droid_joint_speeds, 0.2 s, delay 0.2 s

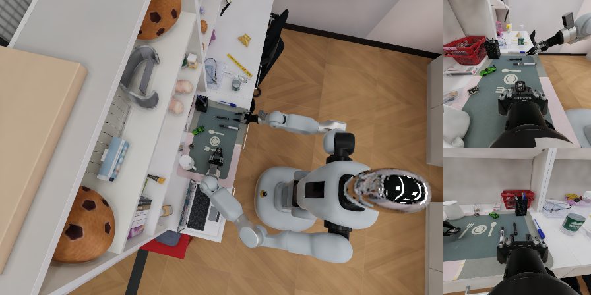R joints -91 61 44 104 33 -25 4, 473 -464 50, 85 -15 -50, -18 -98 0, 39. L joints 9 -82 48 -43 -33 6 52, 549 -199 45, -5 -80 -60, -100 6 0, 37. Camera 499 99 1447, 2 -23 -97, -99 -15 1

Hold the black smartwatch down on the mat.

[0.45, -0.19, -0.27, -0.48, -0.03, 0.08, -0.26, 0.62, 0.04, -0.13, 0.04, 0.23, 0.01, -0.14, -0.02, 0.74]
